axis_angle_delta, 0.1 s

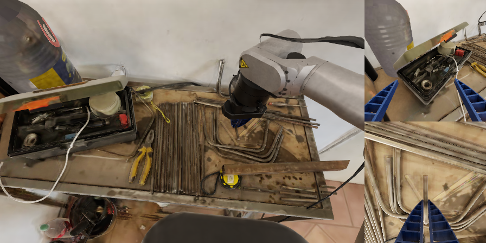R 444 -137 45, -1 0 -100, 14 -99 0, 7. L 238 520 207, 86 -44 -26, -46 -89 -1, 102. Camera 124 11 622, 48 5 -87, 9 -100 0

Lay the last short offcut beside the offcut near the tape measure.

right position: 0.0 0.2 0.2; rotation: 0.99 -0.10 -0.09 0.4; gripper: 0.0
